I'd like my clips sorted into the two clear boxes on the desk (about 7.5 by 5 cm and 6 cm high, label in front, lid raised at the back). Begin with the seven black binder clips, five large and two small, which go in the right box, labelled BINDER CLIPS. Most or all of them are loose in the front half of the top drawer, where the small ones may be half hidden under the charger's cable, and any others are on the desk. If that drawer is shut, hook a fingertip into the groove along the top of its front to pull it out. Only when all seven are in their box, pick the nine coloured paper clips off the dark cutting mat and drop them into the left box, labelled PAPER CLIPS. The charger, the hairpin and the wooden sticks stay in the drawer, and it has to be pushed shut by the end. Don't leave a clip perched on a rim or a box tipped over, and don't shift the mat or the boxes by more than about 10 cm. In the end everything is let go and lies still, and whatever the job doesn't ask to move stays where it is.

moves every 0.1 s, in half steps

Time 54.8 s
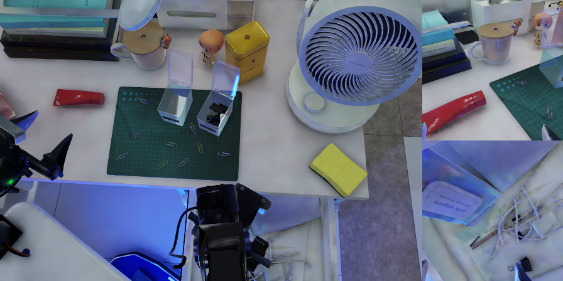C570 R505687262511599511585496447064 L418656317551524583585502447088

R509574378469480519500
R508578381469480519500
R506582382469480519500
R506584382468480520500
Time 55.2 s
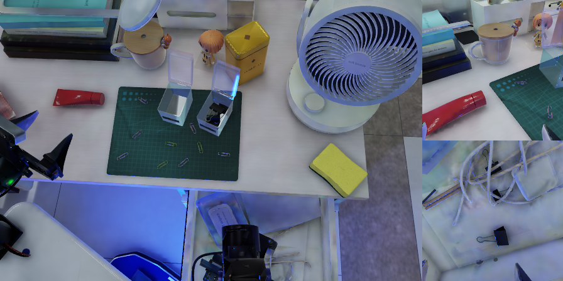C570 R508702239501600492590495456064 L418656317551524583585502447088

R502586411468480520500
R497586442469480521500
R491572470482486517500
R489554481491492511500
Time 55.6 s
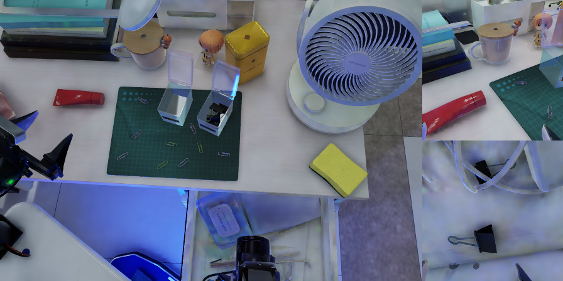C570 R509717231495597477594497465064 L418656317551524583585502447088

R491528487496496508500
R492510488496498505500
R491500487496500505500
R491500484493500505500
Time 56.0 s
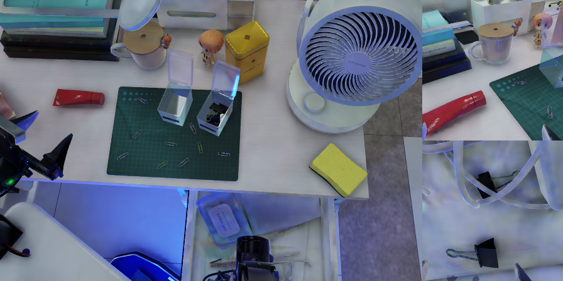C570 R509720231494597478594498466064 L418656317551524583585502447088

R490500482493500505500
R492498481493500505500
R494498485495500503500
R496498491
